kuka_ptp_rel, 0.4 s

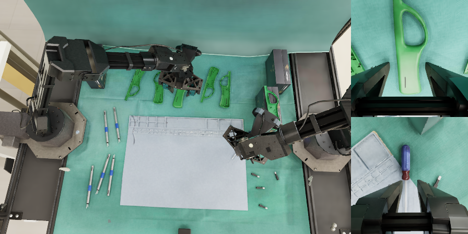R joints 14 10 35 -16 65 148, -17 -202 37, 32 -23 -92, -57 -82 1, 20. L joints 23 32 -1 0 60 -55, 177 33 13, 0 1 -100, -22 -98 -1, 50. Camera -236 27 890, 33 2 -94, 5 -100 0

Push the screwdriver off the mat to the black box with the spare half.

R: PTP_REL {A1 -0.12, A2 1.87, A3 0.52, A4 -0.49, A5 -2.21, A6 0.52}
R: GRIP(20.0)
L: GRIP(48.8)
